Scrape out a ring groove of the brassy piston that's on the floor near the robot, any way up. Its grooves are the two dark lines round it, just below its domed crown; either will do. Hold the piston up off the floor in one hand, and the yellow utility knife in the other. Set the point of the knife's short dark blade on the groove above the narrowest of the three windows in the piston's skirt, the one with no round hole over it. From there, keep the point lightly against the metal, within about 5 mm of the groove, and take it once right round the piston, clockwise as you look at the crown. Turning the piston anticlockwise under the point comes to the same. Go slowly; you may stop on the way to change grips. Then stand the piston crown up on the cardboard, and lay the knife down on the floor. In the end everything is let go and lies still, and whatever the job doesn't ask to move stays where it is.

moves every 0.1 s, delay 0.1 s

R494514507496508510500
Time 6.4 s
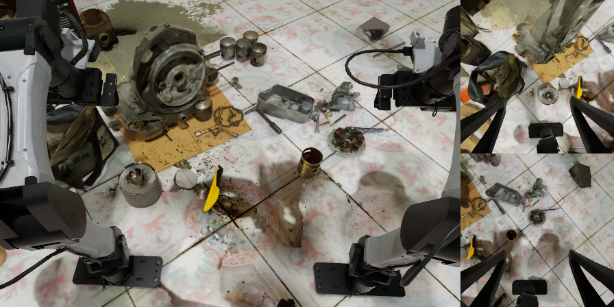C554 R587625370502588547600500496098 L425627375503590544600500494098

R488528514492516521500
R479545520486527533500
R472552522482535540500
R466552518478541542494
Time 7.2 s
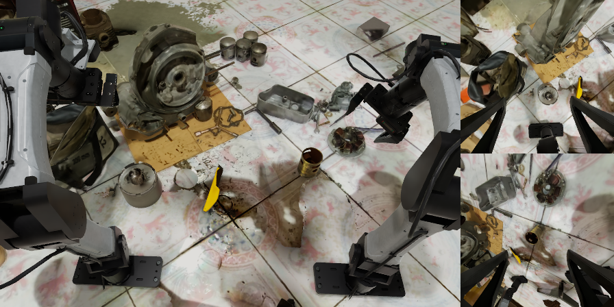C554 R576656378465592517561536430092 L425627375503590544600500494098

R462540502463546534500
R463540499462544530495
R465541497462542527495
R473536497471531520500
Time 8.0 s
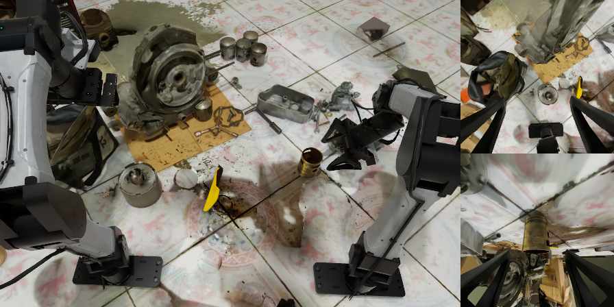C554 R563681376437578501498500400087 L425627375503590544600500494098

R493498502499502503500
R494499502499501503500
R494499501
R495499501
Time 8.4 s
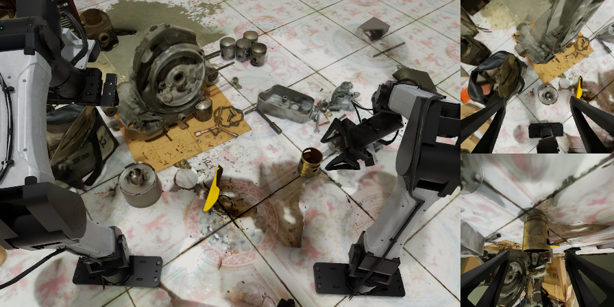C554 R562681377436577501496499400087 L425627375503590544600500494098

R497499501
R499499501
hold
hold
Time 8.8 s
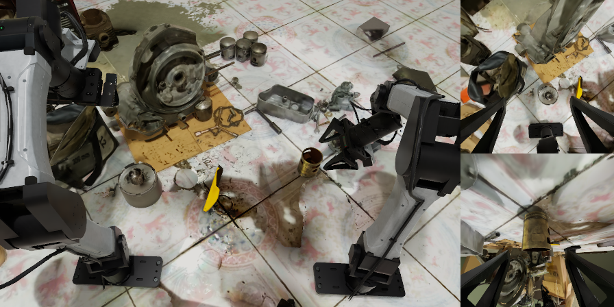C554 R562680377435576501496498400087 L425627375503590544600500494098

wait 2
R495506502
R489513502
R484518499499500500494
R483521495497501500494
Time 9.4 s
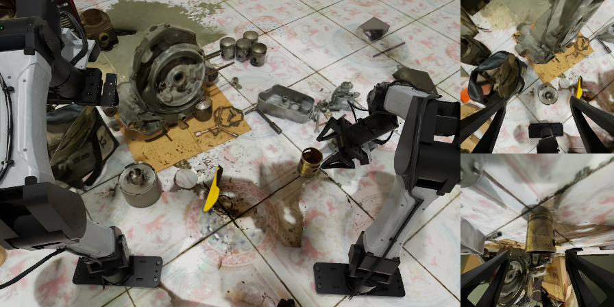C554 R559683379436577503497502400084 L425627375503590544600500494098

R484520495496501500494
R485519495496502501500
R490513495496502501500
R495507494496502501500
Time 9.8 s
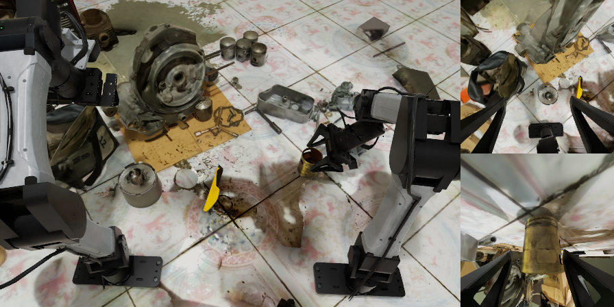C554 R554689379436577503497501400079 L425627375503590544600500494098

R498503495
R499503496
R499503496
R500502497
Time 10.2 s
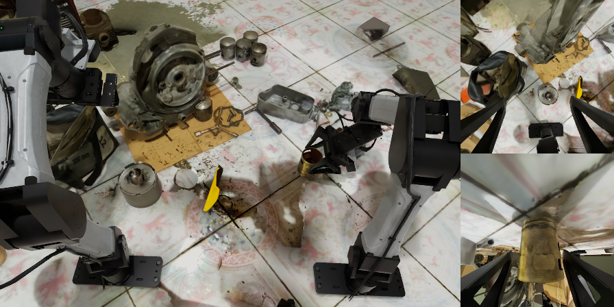C554 R554690378435576502496499400079 L425627375503590544600500494098

R500501498
hold
hold
hold
R500500500500499500460
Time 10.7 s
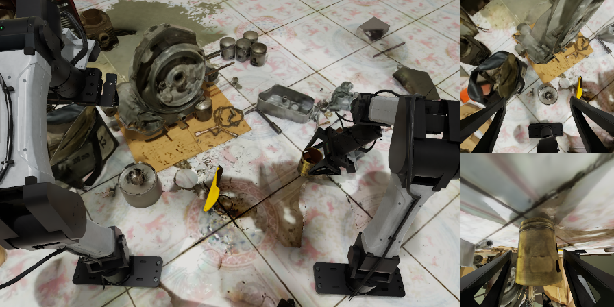C554 R554690378435576502496498400079 L425627375503590544600500494098

R500500500500500500460
R500500500501500500460
R500500500500499499460
R500500500500499499460
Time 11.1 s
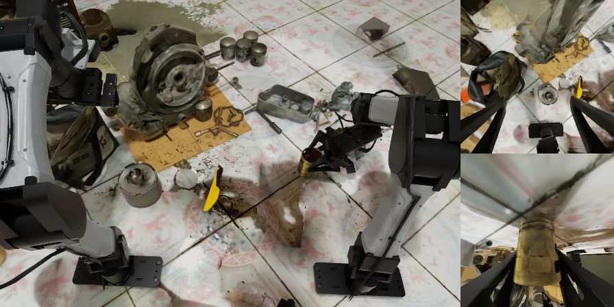C554 R554690377435576501496498400057 L425627375503590544600500494098

hold
R498482502504497499490 L513496492502509499500
R495465504507495499490 L527492485504517497500
R482458513525485499490 L545486473506529495500
R472454527546475500490 L560480466509539493500
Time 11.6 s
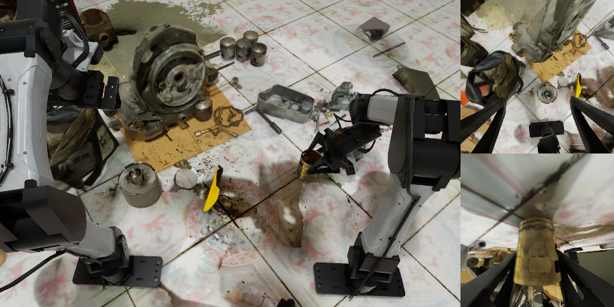C554 R550685378436577503504507400057 L432626370512589544598498478098

R463458526556468501490 L568477462510545490494
R458466513553464501490 L571478462509547489494
R455470503551463501490 L572478462508548488495
R454466500553463501490 L572475461507548487500
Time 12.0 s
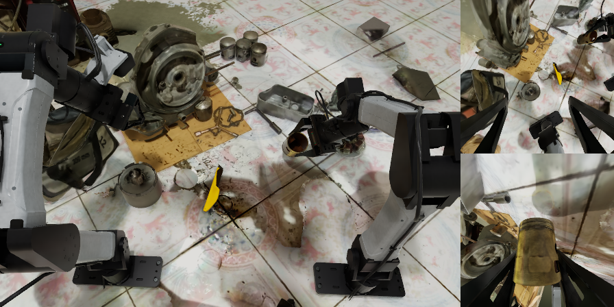C554 R539679385433571520533553422057 L450622360536585538581492441092

R454459495556463502490 L571472460507547485500
R453455490557464502490 L570468459507546484500
R454452482557465502490 L565476464505540485500
R455451477558465502490 L561484468503535486500
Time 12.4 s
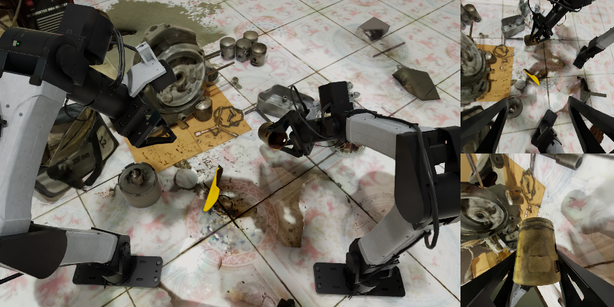C554 R523670384422555531551584479057 L472617348559579517543487411091

R459449470559467503490 L547493479502523489495
R461448465560468504490 L535503486500513493495
R465447458560471505490 L520505491498506496500
R469447454560473506490 L510501492498502497500
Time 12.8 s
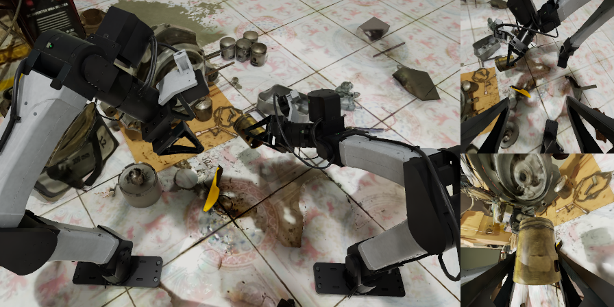C554 R509656375410532530543577547057 L485618344567574506523487404087

R475449449559475507490 L504496494499501497500
R479452446558478508490 L503495495
R486455444556481509490 L503495495500501497500
R490458443555483510490 L503495495500501497500
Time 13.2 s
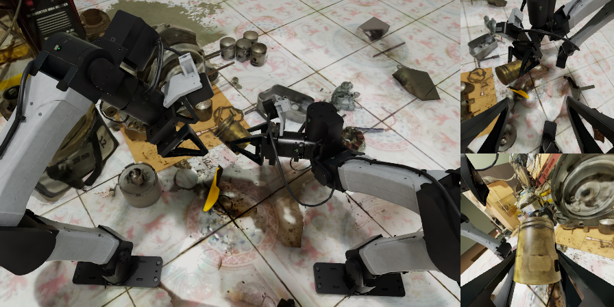C554 R500643358402508517519538591057 L485618344567574506524486404087

R496464451547487510490 L503495495500502497500
R499470458540490510490 L502496496
R502480475526495506490 L502498498
R502486488515498504490 L501499499
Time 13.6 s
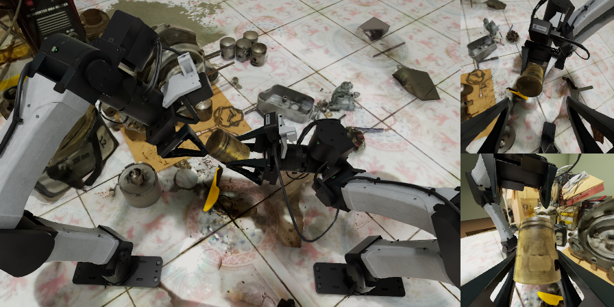C554 R498635344400494503503499600057 L486617343569572505523485404087

R503488496509500503490
R502489498507501503490
R502490498506501502490
R502490499505501502490
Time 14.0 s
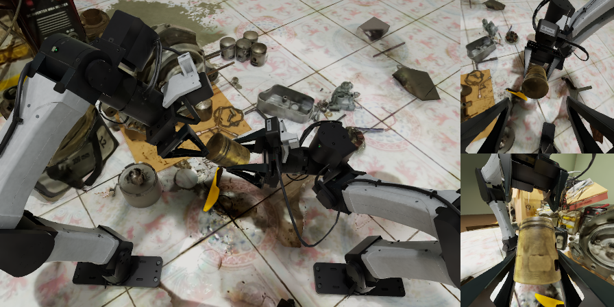C554 R498634343400493502503494600057 L486617342569572504522484404087

R502490499504501502490
R501493500502501502490
R501495501
R500497501
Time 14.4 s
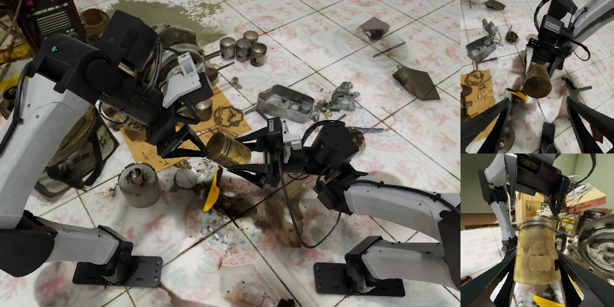C554 R498633343400492502503492600057 L486617342569572504522484404087

R500498500
R500498500
R500498500
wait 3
L505504500501499500495
L509509500501499500495
L511515499499498501491
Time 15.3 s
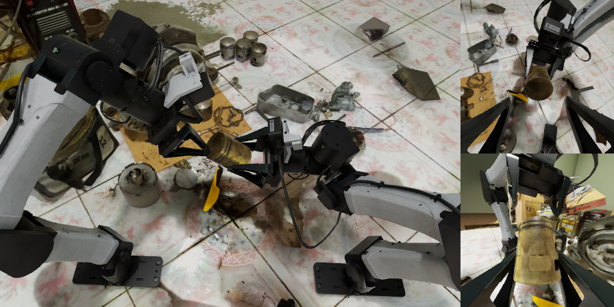C554 R498632343400491502503491600057 L488617342571570505519487403082

L510518500498497501493
L509518501498496502492
L507517501498496502495
L503512502498495502500
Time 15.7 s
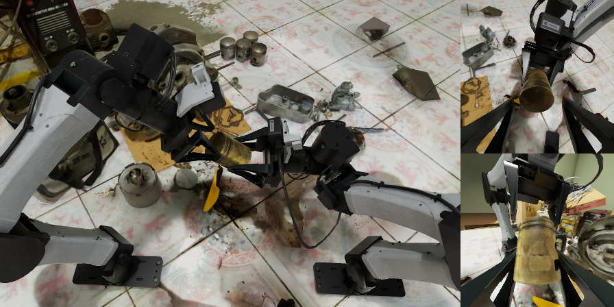C554 R498632343400491502503491600057 L493622342572569504518487403072

L500508502498495502500
L498504502499496502500
L498503502499497502500
L498503502499497502500
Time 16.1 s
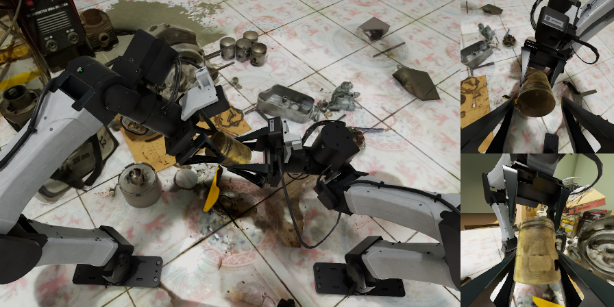C554 R498632343400491502503491600057 L493623342572569504520486403072

L498503502499497502500
L498503502500498502500
L498502501
L499502500
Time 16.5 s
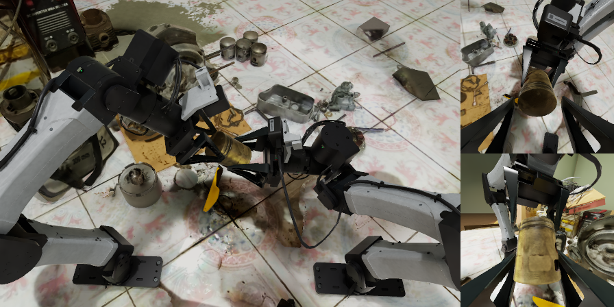C554 R498632343400491502503492600057 L493623343571570506522486403072

hold
hold
hold
hold
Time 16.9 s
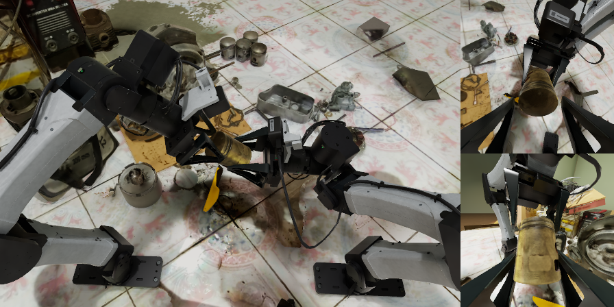C554 R498632343400491502503492600057 L493624343570571506522486404072

L500500500500500500460
L500500500500500500460
L500500500500500500460
L500500500500500500460
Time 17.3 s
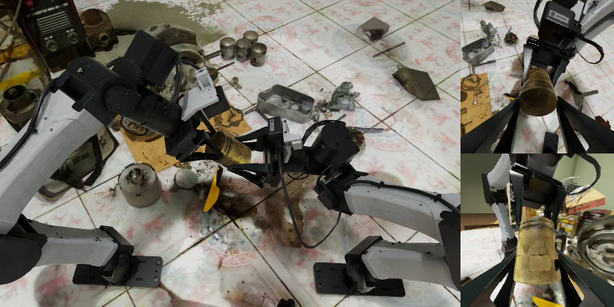C554 R498632343400491502503492600057 L493624342570571506522486404057

L500500500500500500460
hold
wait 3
R500500500500500500527
R500500500500500500527
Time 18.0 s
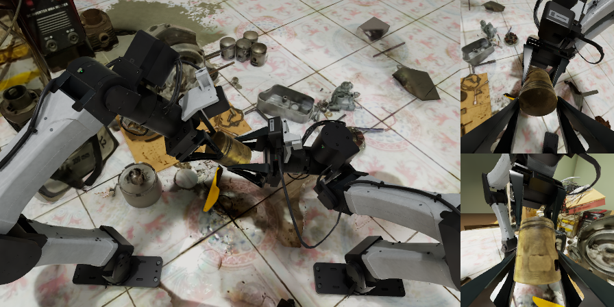C554 R498632343400491502503491600061 L493624342570571506522486404057

R500500500500500500522
R499503501 L500498499
R499503501 L501497499
R499503501 L501497499
R514504501 L501497499
R528506501 L501497499
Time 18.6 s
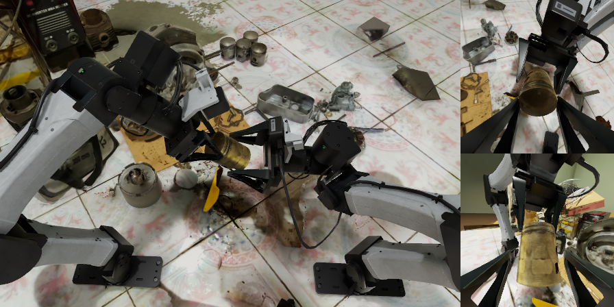C554 R499631343401490503504490599083 L492624343570571507523486404057

R541508498 L501497499
R545513492498496498500 L501497499
R537516489497494497500 L500503483506512501490
R529517487495493496500 L500508467512523504490
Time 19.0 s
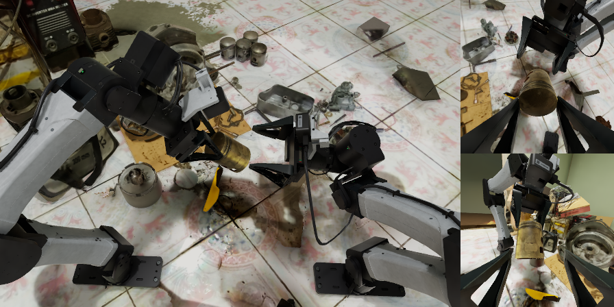C554 R514630345401487507509486599083 L493625340569572504518488402057

R506517503480496497500 L496516450521537506490
R489514521467501498500 L491522445527545508490
R473519542453509497500 L484527447531550507490
R464517557448517497500 L480529452533552506490
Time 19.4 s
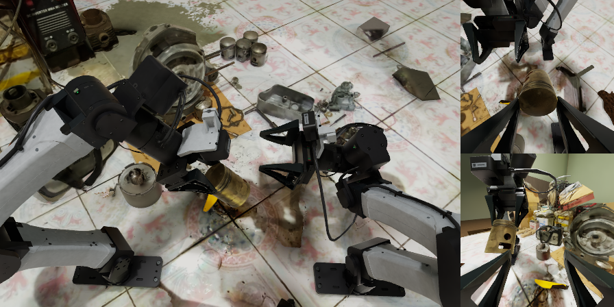C554 R511635349401494508507516598083 L491629322565576489477506403057

R460526561447524494494 L475530458534553504490
R459536561447529490494 L472530461533554503490
R462550553450534485494 L470530467533554502490
R465557546454537481500 L469530471532555500490
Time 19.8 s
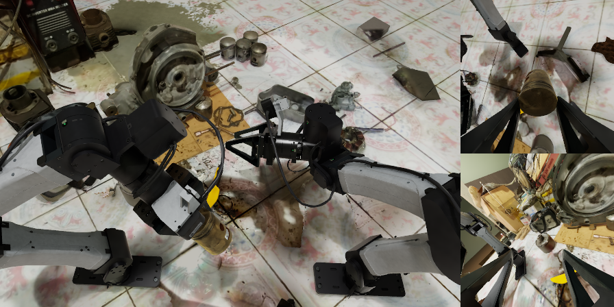C554 R496648364405521525533566568076 L482637305553582478428530438057

R473566534460540475495 L467531477531555499490
R480571526466542470500 L465531481530556498490
R491570513477545464495 L466530486529554497490
R499566506486547460500 L469529491527552496490
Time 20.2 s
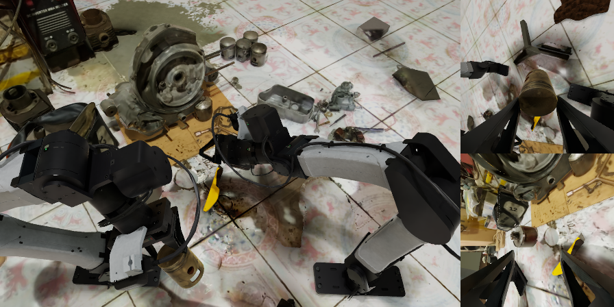C554 R485673367434567534575564518071 L470645295542587473410543499057

R510550498503546457494 L475525497523543497490
R517535496516543455495 L480521501519536497490
R516513496531534459495 L489514504514522498490
R510498499541525466500 L495510505509512499490
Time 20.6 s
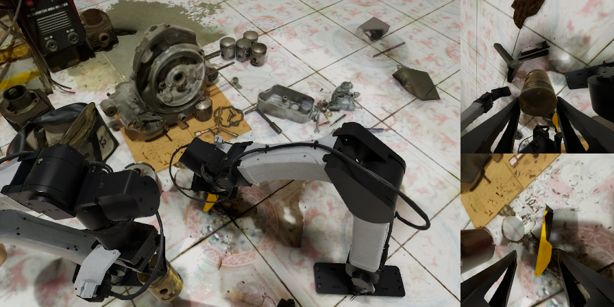C554 R488691357500585553599508486063 L463651292535590473421543543057

R506498505538516478500 L498507505506505500490
R502505509531510488500 L499507505505502501490
R505504511520507494500 L499506505504501502490
R506501510513505497500 L499506505504500502490
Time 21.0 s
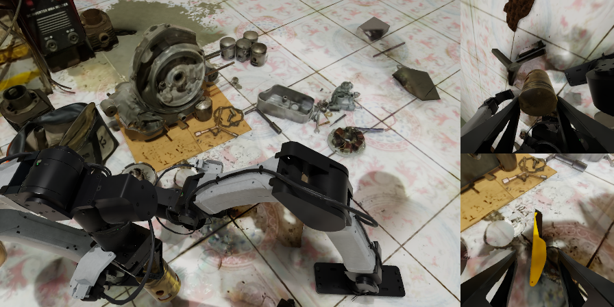C554 R488693357517567572598499478063 L463651292534590474422543546057

R503497507508502498500 L500505504503500501490
R502499505505501498500 L500504503
R502501503503501498500 L500502502
R502502503502501498500
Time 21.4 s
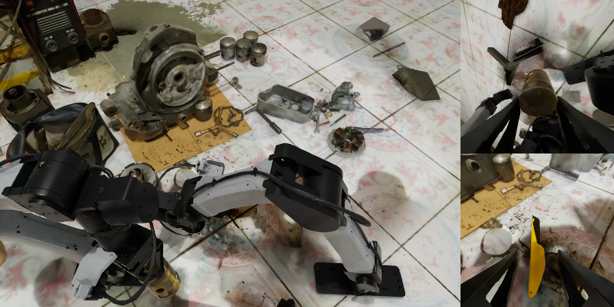C554 R488691358518564575597500477063 L462652293533591476422541548057

R501502502
R502503501
R502502501
hold
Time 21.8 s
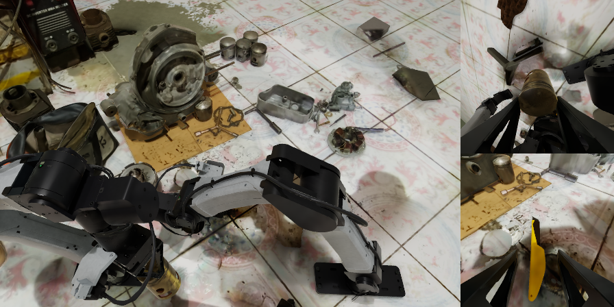C554 R488692358519563576597500476063 L462652293533591476422541548057

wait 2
R501506501500499499492
R501511502500499499492
R502517502499499498490
R505520502499499498494
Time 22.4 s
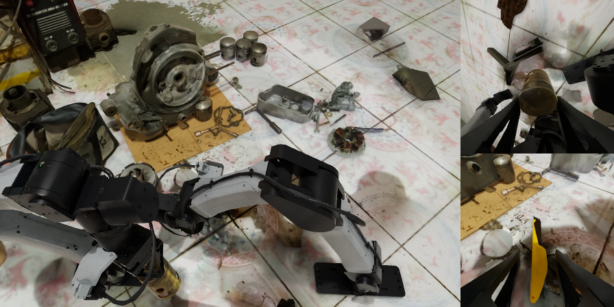C554 R486694359517562576597502476051 L462652293533591476422541548057

R507519501499499497493
R509518500499499496495
R509514500499499495500
R509510500499499495500
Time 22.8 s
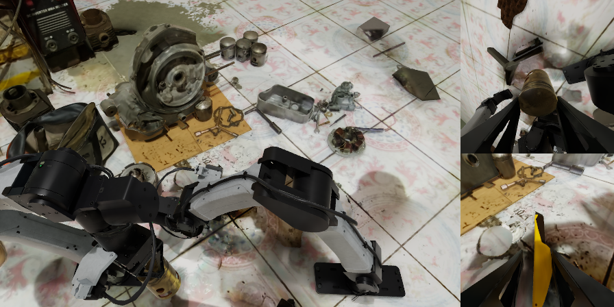C554 R486698359517562576597502477046 L462652293533591476422541548057

R508507500499499496500
R508505500499499496500
R508506500499499496500
R508505500499499497500
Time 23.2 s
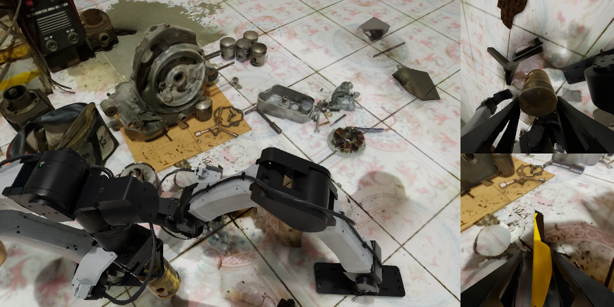C554 R487699358518562576597500477046 L462652293533591476422541548057

R507505500499499497500
R504502501
hold
hold
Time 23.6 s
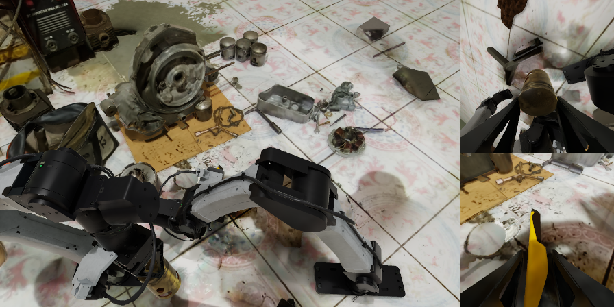C554 R488699359519562576597498478046 L462652293533591476422541548057

hold
hold
hold
R500500500500500501460
R500500500500500501460
